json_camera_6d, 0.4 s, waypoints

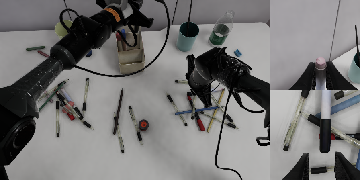R 192 -9 817, 4 25 97, 27 93 -25, 25. L 4 -245 710, 46 -54 70, 86 46 -21, 11. Camera 838, 0 -39 -92
{"right": {"position": [0.192, -0.009, 0.817], "rotation": [0.962, -0.271, 0.034, 0.270, 0.928, -0.255], "gripper": 0.025}, "left": {"position": [0.004, -0.245, 0.710], "rotation": [0.206, -0.703, -0.680, 0.862, 0.460, -0.214], "gripper": 0.011}}

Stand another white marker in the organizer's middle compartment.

{"right": {"position": [0.193, 0.005, 0.849], "rotation": [0.962, -0.272, 0.014, 0.261, 0.904, -0.338], "gripper": 0.024}, "left": {"position": [0.004, -0.231, 0.746], "rotation": [0.200, -0.703, -0.683, 0.863, 0.456, -0.217], "gripper": 0.000}}
